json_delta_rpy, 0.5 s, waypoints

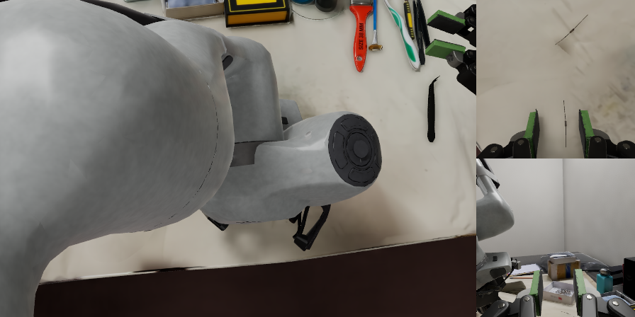R 410 -261 246, 16 95 28, 99 -17 0, 35. L 287 3 35, 22 37 -90, 83 -55 -3, 44. Camera -10 -3 841, 39 -2 -92, 0 -100 2

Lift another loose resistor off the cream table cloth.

{"right": {"position": {"x": -0.2, "y": 0.1, "z": 0.7}, "rotation": {"roll": -0.1, "pitch": 0.1, "yaw": -0.2}}, "left": {"position": {"x": 3.2, "y": -8.2, "z": -11.3}, "rotation": {"roll": 0.3, "pitch": -0.2, "yaw": 0.5}}}
